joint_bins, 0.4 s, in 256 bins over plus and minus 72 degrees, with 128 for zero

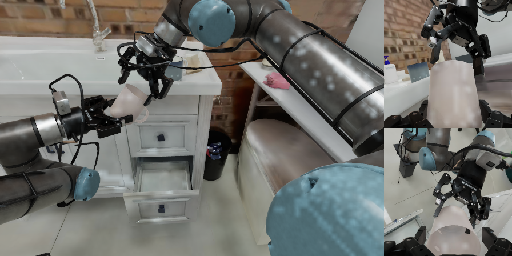R joints 105 -89 74 -84 -58 46, 428 96 639, 0 55 -84, 47 74 48, 88. L joints 72 -96 135 -216 -129 -166, 435 125 587, 54 -84 -3, -83 -52 -21, 79. Camera -102 -5 897, 81 -11 -58, -10 -99 5

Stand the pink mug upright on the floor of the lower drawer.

128 129 129 126 128 128 243 128 128 128 128 128 128 113
